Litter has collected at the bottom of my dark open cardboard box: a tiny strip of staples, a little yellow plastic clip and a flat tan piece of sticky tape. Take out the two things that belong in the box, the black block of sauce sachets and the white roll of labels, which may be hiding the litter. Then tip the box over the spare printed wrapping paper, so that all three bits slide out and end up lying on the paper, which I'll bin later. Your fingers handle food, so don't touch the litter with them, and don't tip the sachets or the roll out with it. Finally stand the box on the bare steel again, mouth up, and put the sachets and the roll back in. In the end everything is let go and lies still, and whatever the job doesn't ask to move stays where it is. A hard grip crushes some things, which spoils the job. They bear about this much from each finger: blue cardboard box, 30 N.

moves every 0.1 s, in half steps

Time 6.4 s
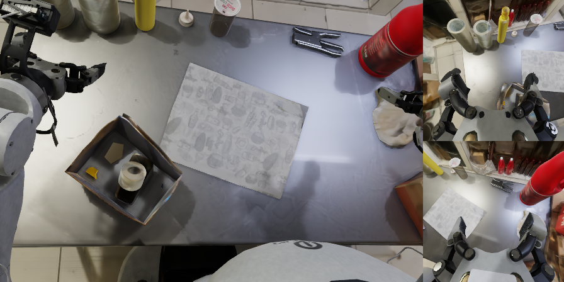C570 R637643338475557578596503528121e672643223 L464638332518558579598499479120e445645219

L512510481492502501500
L524518461486504504500
L532524448483506506494e464464468
L534528442480506504494e455452463
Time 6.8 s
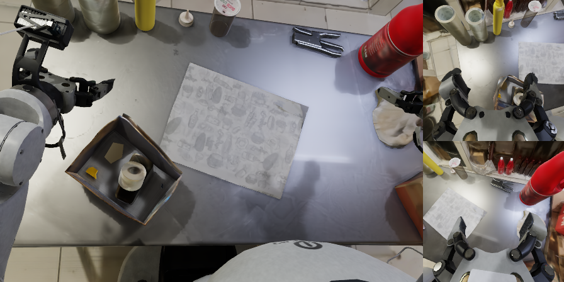C570 R637643338475557578596503528121e672643223 L469642325519566573597498476117e442642215

L533536440479508506491
L520524463487504506494
L520522465486504504487e470458483
L527532453482506504488e463446478
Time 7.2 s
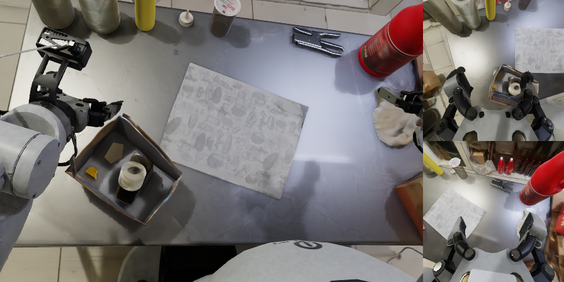C570 R637643338475557578596503528121e672643223 L474647316519575564596498473104e436635211

L532542442479508508492
L522526463487504506500
L522528463484506504488e475456493
L527538455480506504494e469442493
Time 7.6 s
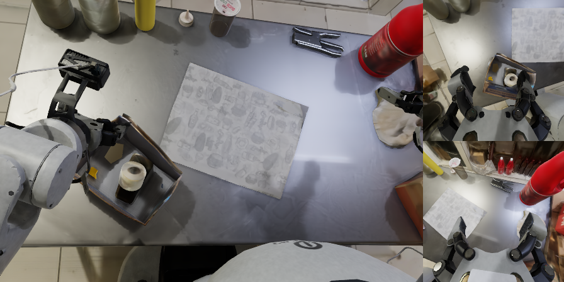C570 R637643338475557578596503528121e672643223 L479653307519582554595497470093e432628209

L530548446479508506492
L520530463486506504500
L520532465484504504494e477448509
L525542459480506504488e470428518
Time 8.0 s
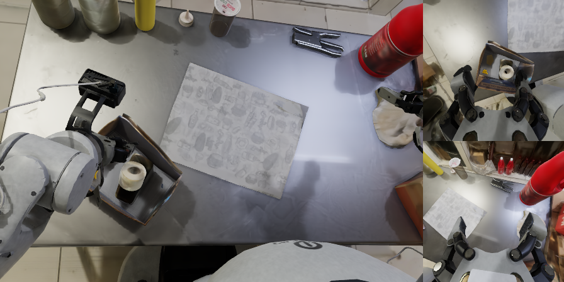C570 R637643338475557578596503528121e672643223 L484660299519588543594496467084e428620210

L525550451477508507489
L516536466484506504494
L513526476488504503500
L514526478488504503500e487452528
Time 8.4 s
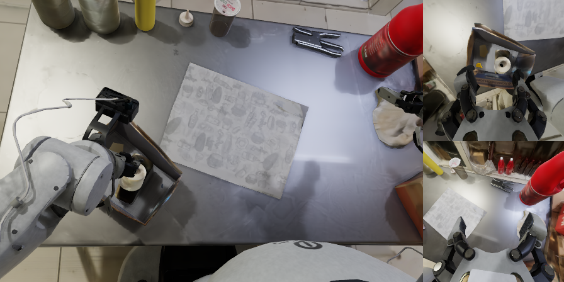C570 R637643338475557578596503528121e672643223 L488668292518593532593494464076e425612214

L512524481488504503500e489456527
L502520486491504505500
L505516489492502503500
L505512493
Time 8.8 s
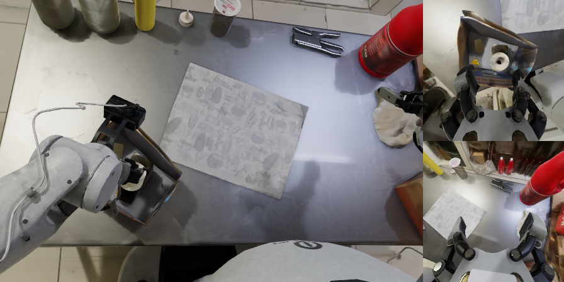C570 R637643338475557578596503528121e672643223 L489672289516595526593494463076e424609218

L507510493496502500500e499494510
L505510491e499492510
L501510494496502502500
L503512494494502501500
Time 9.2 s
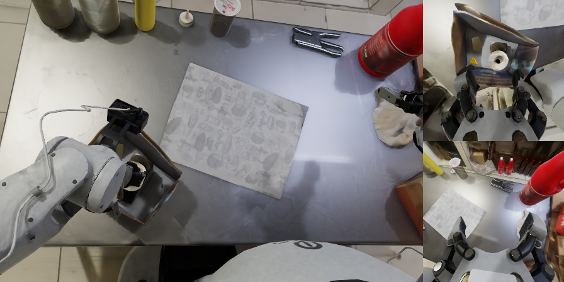C570 R637643338475557578596503528121e672643223 L490674288516596523592494462076e424609219

L506508495e499496510
Le497486506
hold
hold
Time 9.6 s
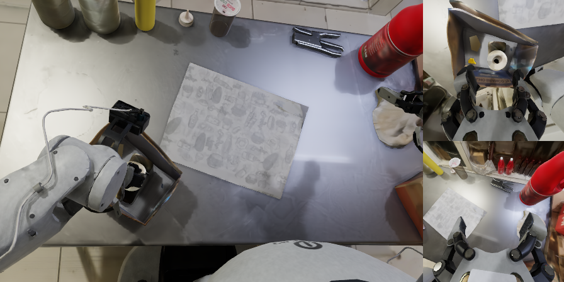C570 R637643338475557578596503528121e672643223 L491674287517596521592493461076e424610220

hold
L510508501500494502500
L520516502500490502500
L524534497498494498500
L512544499
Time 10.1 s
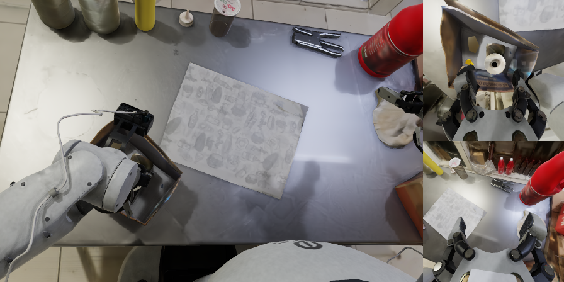C570 R637643338475557578596503528121e672643223 L493679288514596522594494466076e426615221

L506544497e500504504
L506538495e499496506
L500530496
L498524498
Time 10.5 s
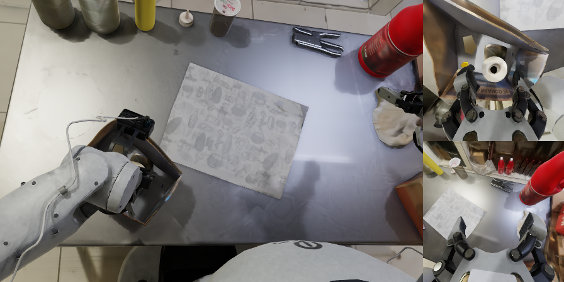C570 R637643338475557578596503528121e672643223 L494686288514596522594494466076e426616222

L502520498
L504518498
L502516498
L502514498
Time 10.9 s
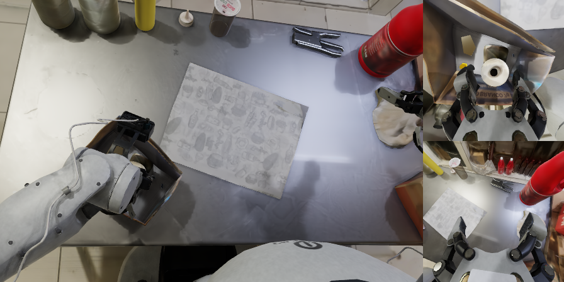C570 R637643338475557578596503528121e672643223 L494689288514597522594494466076e427618222

L502514498
L502510498
L502508498500498500494
L502506500500500500494
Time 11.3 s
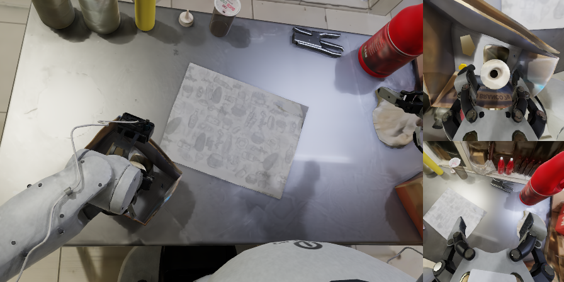C570 R637643338475557578596503528121e672643223 L494690287514597522594494467072e427619222

L502504498500500500487e498492504
L500502500500500500487e496490504
L498500500500500500487
L500500500500500500487
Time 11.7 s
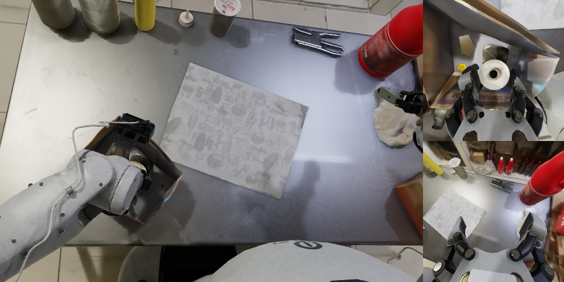C570 R637643338475557578596503528121e672643223 L494691287514596522594494467060e427618222

L500500500500500500487
L500500500500500500494
L500500500500500500494
L498476500500500500494
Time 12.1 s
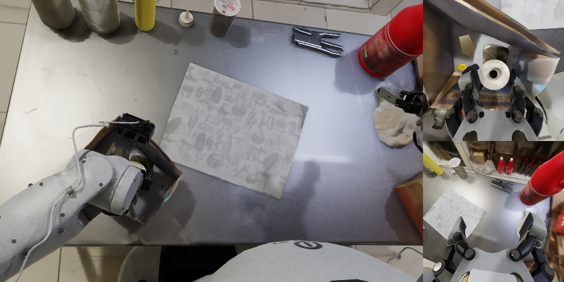C570 R637643338475557578596503528121e672643223 L494690287514597521594493467060e427617223

L496454500500500500504
L494422517
L493404529
L494422555504502500500
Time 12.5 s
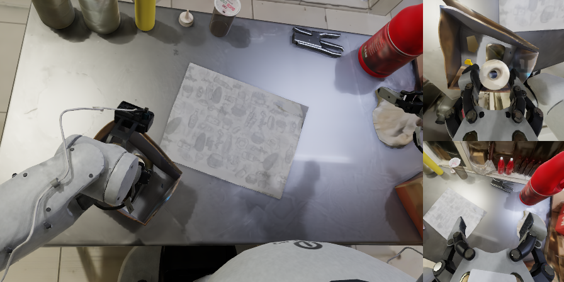C570 R637643338475557578596503528121e672643223 L493676290514597520594493466060e426614225

L494452571
L497470577504502500500e514514553
L499480577e515506557
L499488579
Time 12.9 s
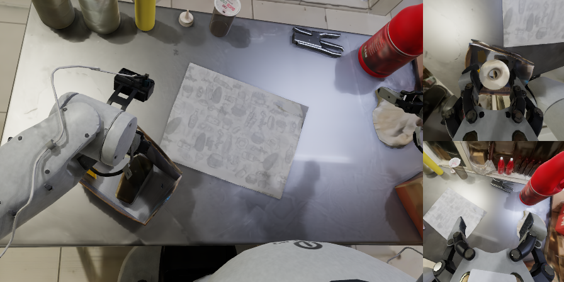C570 R637643338475557578596503528121e672643223 L492671304515597522593494465060e429616235

L499492579
L502494548
L500500548500502500500e508488535
L501508560e513486545
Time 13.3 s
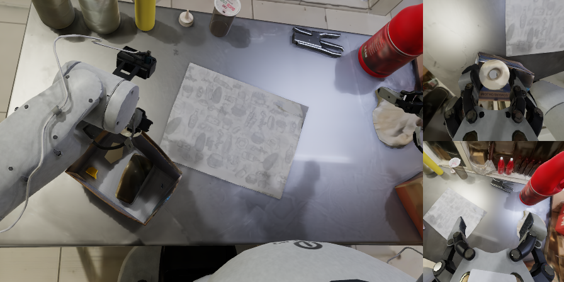C570 R637643338475557578596503528121e672643223 L492671315515597521593493464060e432619243

L497506577
L499504546
L501512544
L501522558500502498500e518490538
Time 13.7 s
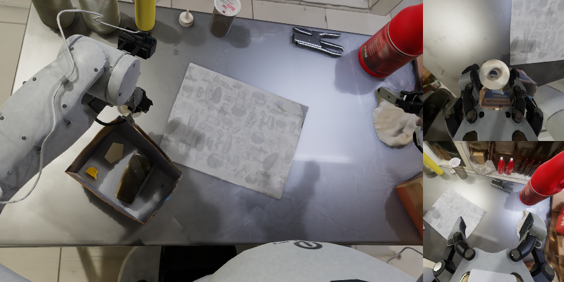C570 R637643338475557578596503528121e672643223 L492673326515596521593493463060e437619251

L502526570e524488548
L495534565
L503544558500502502500
L504552552
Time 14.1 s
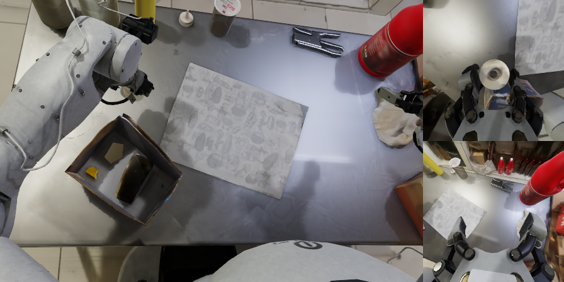C570 R637643338475557578596503528121e672643223 L492681339515597521592494462060e442619258

L504560536
L504570518e516510512
L505572506e511510507
L502546502
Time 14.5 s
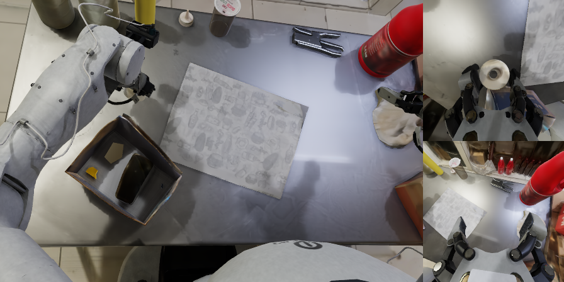C570 R637643338475557578596503528121e672643223 L493693343515597521592494462060e446622262

L502534502
L502536500
L504538496
L504532498
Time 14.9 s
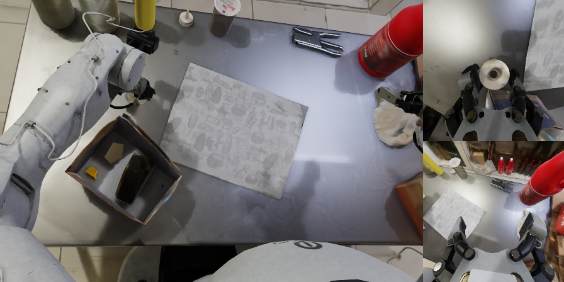C570 R637643338475557578596503528121e672643223 L493700343515597521592494462060e448624262

L504524500
L502520498
L502516498
L502514500
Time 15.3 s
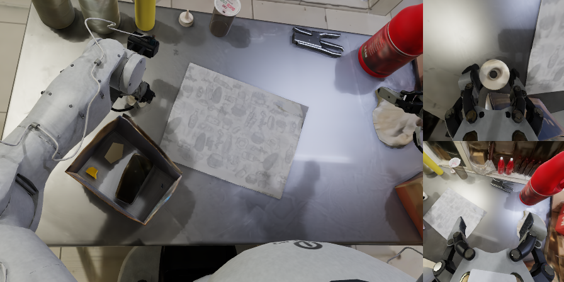C570 R637643338475557578596503528121e672643223 L493703343515597521592494462060e448626262

L504514500
L504514500
L502512498
L502506500502502500524
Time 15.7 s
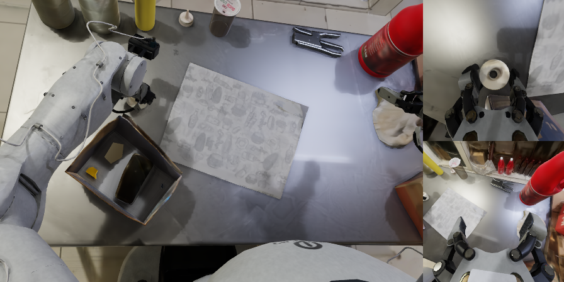C570 R637643338475557578596503528121e672643223 L494705343515596521592494462063e449626262

L502502500502502500524
L500500498500500500517
hold
hold
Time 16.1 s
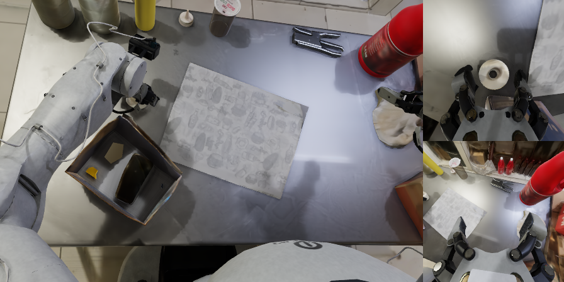C570 R637643338475557578596503528121e672643223 L494705343516596522592494462083e449626262

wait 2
L498474500
L498448502
L497408508
L495386511
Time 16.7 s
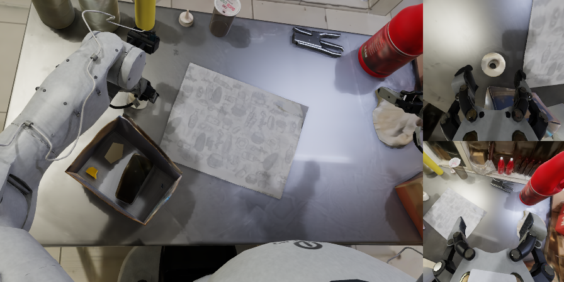C570 R637643338475557578596503528121e672643223 L493694342515597520592493462083e446622261

L495388493504502498500
L497400470504502496500
L500438446504502498496
L503468435
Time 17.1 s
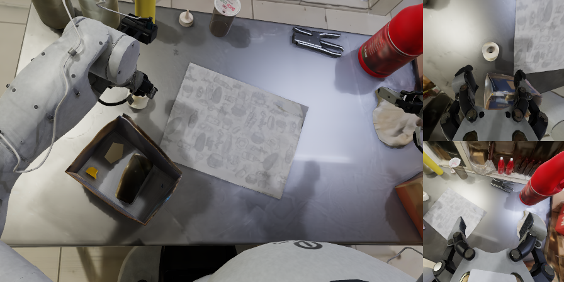C570 R637643338475557578596503528121e672643223 L492678335517596522592493461081e439616256

L505488425502504498500
L504492451e472474469
L503492453e474472469
L501492439
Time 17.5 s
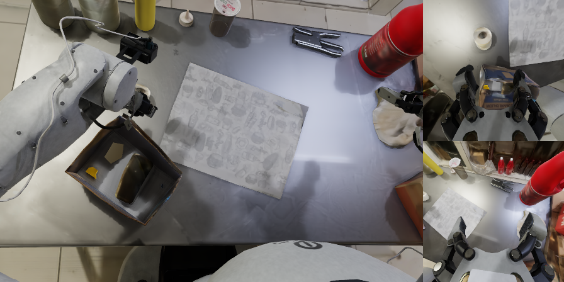C570 R637643338475557578596503528121e672643223 L493676323518596523591492460080e433612248

L503494425500502498500
L504498449
L502496451
L505496439502500498500
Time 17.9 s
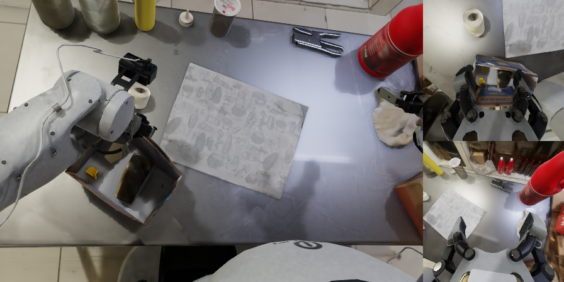C570 R637643338475557578596503528121e672643223 L493676311519596522591491460080e428609240

L504496429
L502498449
L504498461502502498500
L504498463
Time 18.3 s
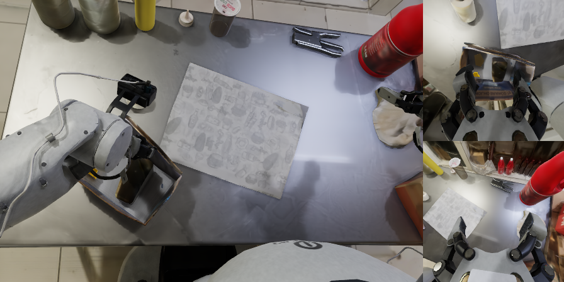C570 R637643338475557578596503528121e672643223 L494675301520595523591490459080e425604233

L502500464
L503500471502502498500
L501500478
L500500480
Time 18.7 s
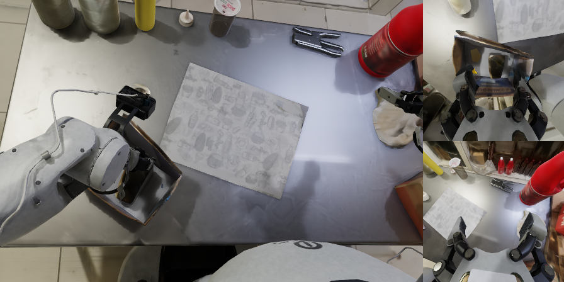C570 R637643338475557578596503528121e672643223 L494675295522595523590490458080e424601228

L502500484
L502500486
L502500486
L500500486
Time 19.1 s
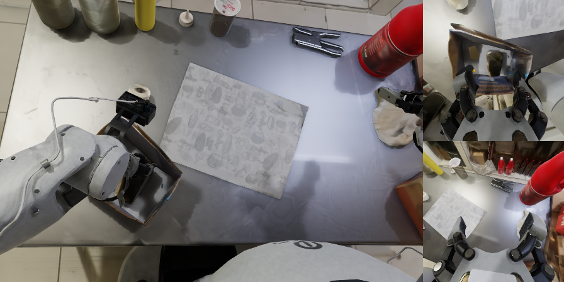C570 R637643338475557578596503528121e672643223 L494675293522595523590490458080e423600227

L501500488
L501500494
hold
hold
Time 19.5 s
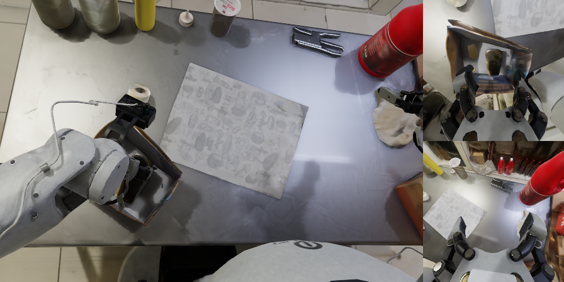C570 R637643338475557578596503528121e672643223 L494675291522595523590490458080e423599226

hold
L500516496502504498500
L497530492502508498500
L497552488
L501568494
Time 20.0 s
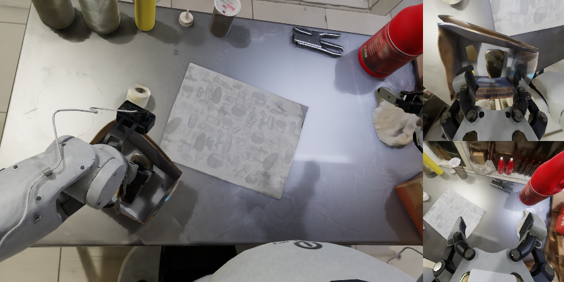C570 R637643338475557578596503528121e672643223 L494682291523594524589490455080e423600225

L507572493
L507562493
L505550493
L504528496
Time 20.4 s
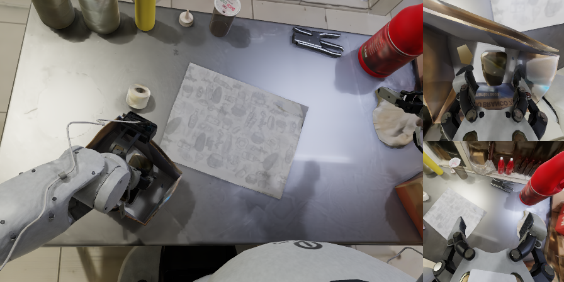C570 R637643338475557578596503528121e672643223 L495693289523594523589489455080e424605228

L502522498
L502522502
L502526498
L502522500
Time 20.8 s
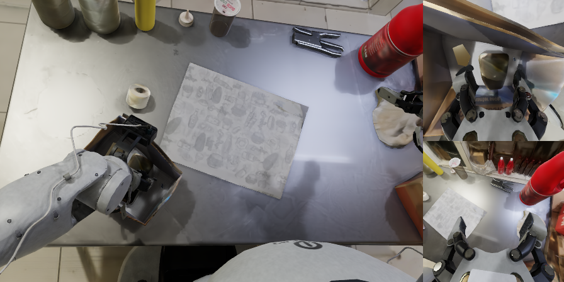C570 R637643338475557578596503528121e672643223 L496697289523594523589489455080e425607228

L502518500
L502514500
L502514500
L502514500
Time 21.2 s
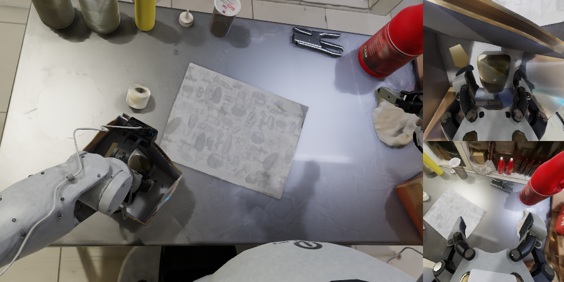C570 R637643338475557578596503528121e672643223 L496700289523594523589489455080e425609229

L502512500
L500506500500500500494
L500504502500500500494
L500502502502500500487
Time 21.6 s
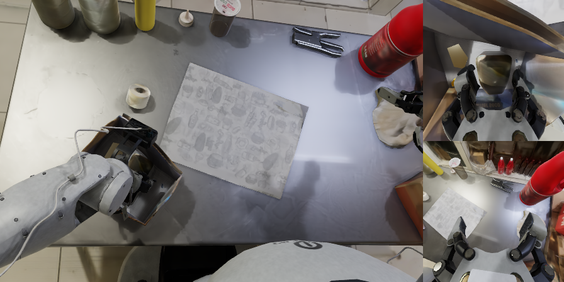C570 R637643338475557578596503528121e672643223 L496701289523594523589489455073e425609229

L502502502502500500487
L500502500500500500487
L500500500500500500487
L500500500500500500487
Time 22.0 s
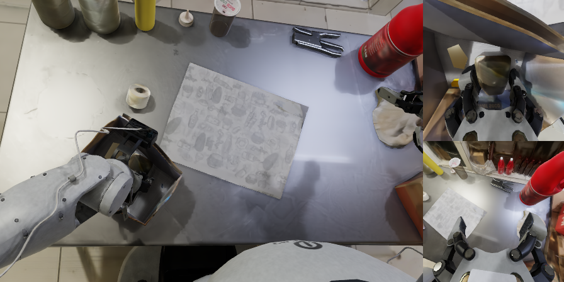C570 R637643338475557578596503528121e672643223 L496702289523594524589489455060e425609229

L500500500500500500487
L500500500500500500494
L498474502500500500494
L496448502500500500494
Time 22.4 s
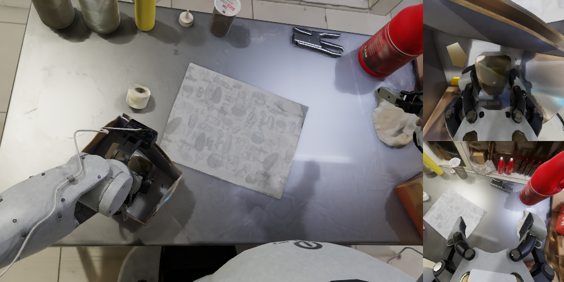C570 R637643338475557578596503528121e672643223 L496699288523595522589489455060e425608228

L491412511502500502504
L489392513
L490382517
L488380517
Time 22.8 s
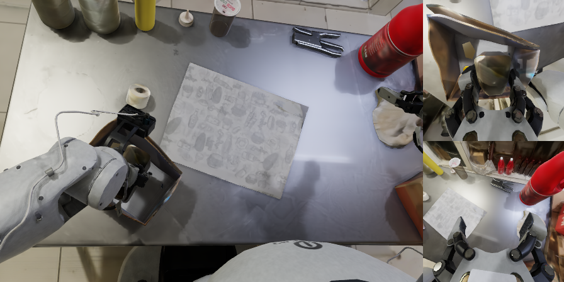C570 R637643338475557578596503528121e672643223 L494679289523595521589489456060e423600225

L474412535
L460444553
L452464556
L450472558
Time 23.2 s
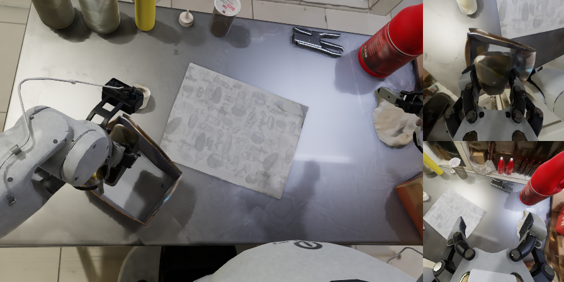C570 R637643338475557578596503528121e672643223 L487669297523595522589489455060e423596224

L449480562
L451484562
L470490540
L470492540
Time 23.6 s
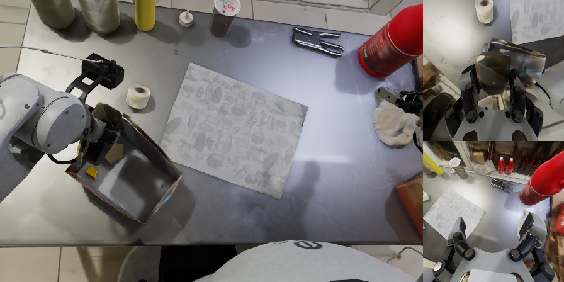C570 R637643338475557578596503528121e672643223 L478667307523595523589490455060e423598227

L461494549
L449492562
L468492540
L468496540
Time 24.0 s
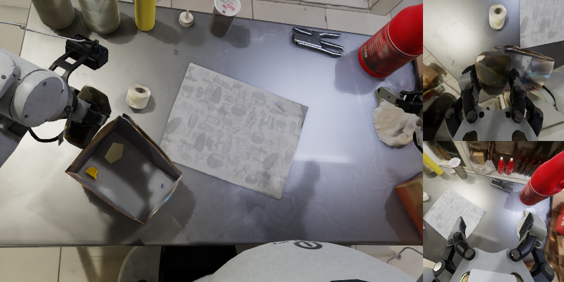C570 R637643338475557578596503528121e672643223 L471666315523595523589490455060e424600231

L462498551
L449498562
L468496540
L468500540
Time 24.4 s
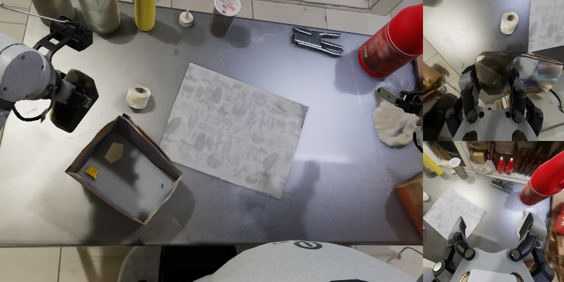C570 R637643338475557578596503528121e672643223 L463667324523595523589490455060e426603236

L462502551
L451504560
L470500540
L470506538
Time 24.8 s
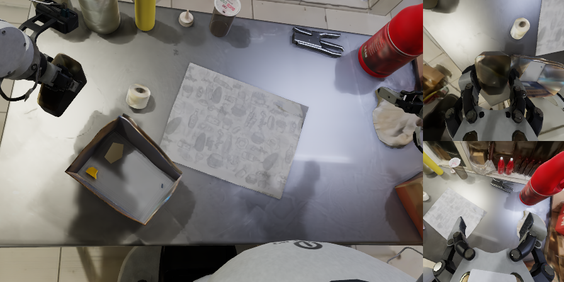C570 R637643338475557578596503528121e672643223 L456668333523595523589490455060e428606242

L463514547
L452518556
L472510535
L479526529
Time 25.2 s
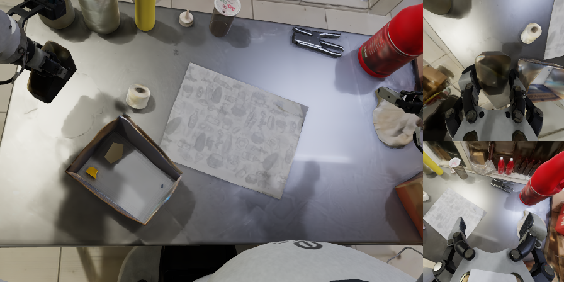C570 R637643338475557578596503528121e672643223 L449672341523595523589490455060e432609249

L477546531
L477554531
L490560517
L502568504
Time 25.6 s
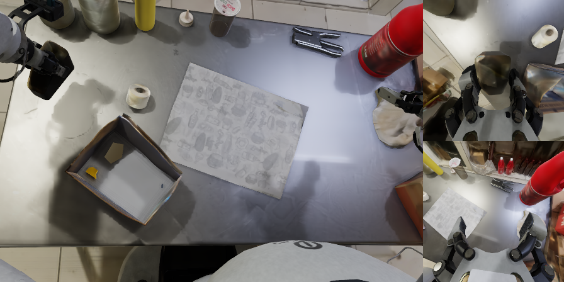C570 R637643338475557578596503528121e672643223 L446683346523594524589490455060e436612254

L507572495
L506548495
L504538498
L504536500
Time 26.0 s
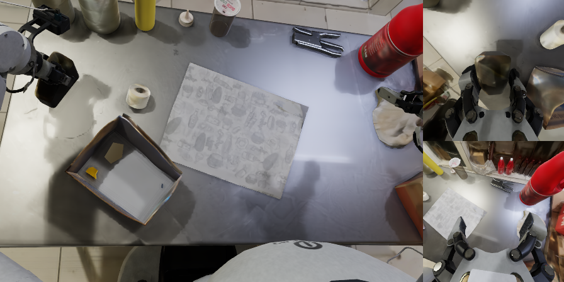C570 R637643338475557578596503528121e672643223 L447693345523594524589490455060e437616254

L506538495
L504528498
L502522500
L502518500
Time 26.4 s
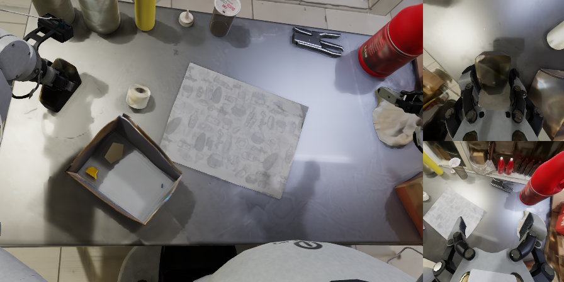C570 R637643338475557578596503528121e672643223 L447698345523595524589490455060e439618255

L504516500
L502514500
L502512502
L502512500
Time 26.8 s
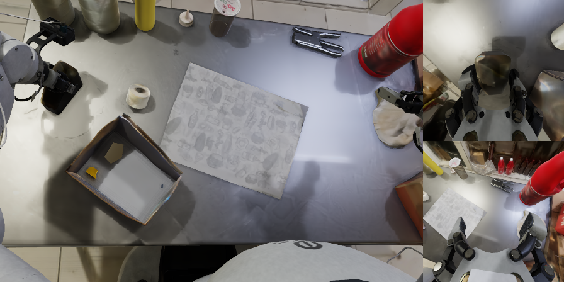C570 R637643338475557578596503528121e672643223 L447701345523595523589490456060e439619255

L502510500
L502504500498500502525
L502500502500500502525
L502498502500500500517
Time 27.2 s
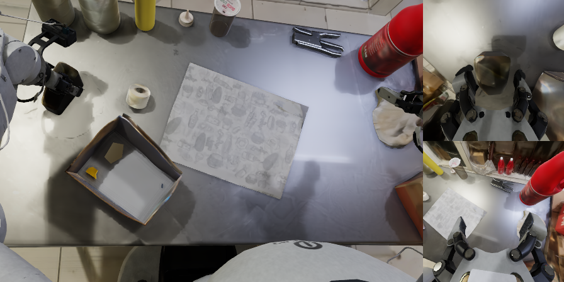C570 R637643338475557578596503528121e672643223 L448702345522595523589490456082e440619256

hold
hold
hold
hold
L498476502
